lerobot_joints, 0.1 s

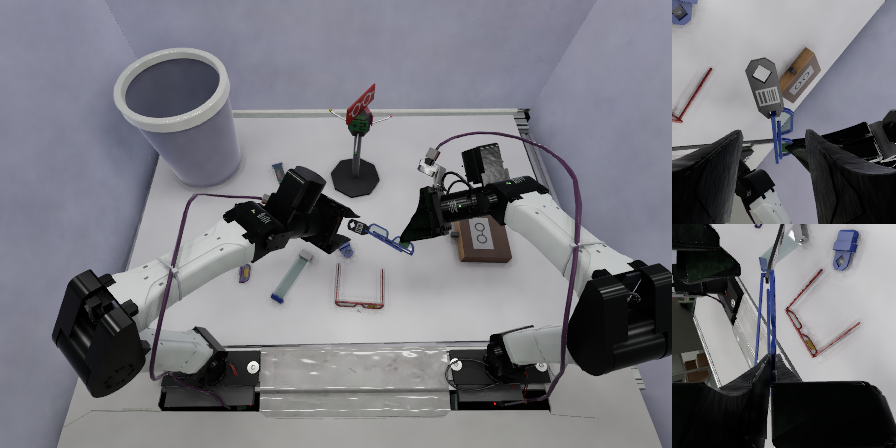R joints 13 80 57 -38 -57 4, 236 -103 182, 7 87 -49, 46 -47 -76, 3. L joints -43 78 57 -26 3 -99, 255 15 187, 48 -50 -72, 63 -37 68, 50. Camera -112 42 851, 49 0 -87, -1 -100 0
{"right_j1.pos": 12.8, "right_j2.pos": 80.4, "right_j3.pos": 57.5, "right_j4.pos": -37.9, "right_j5.pos": -57.0, "right_j6.pos": 3.8, "right_grip.pos": 4, "left_j1.pos": -42.7, "left_j2.pos": 78.1, "left_j3.pos": 57.0, "left_j4.pos": -25.5, "left_j5.pos": 2.8, "left_j6.pos": -98.8, "left_grip.pos": 58}

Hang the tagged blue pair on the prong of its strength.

{"right_j1.pos": 12.8, "right_j2.pos": 80.4, "right_j3.pos": 57.5, "right_j4.pos": -38.0, "right_j5.pos": -57.0, "right_j6.pos": 3.8, "right_grip.pos": 0, "left_j1.pos": -41.0, "left_j2.pos": 80.3, "left_j3.pos": 58.7, "left_j4.pos": -27.2, "left_j5.pos": 6.6, "left_j6.pos": -98.4, "left_grip.pos": 58}
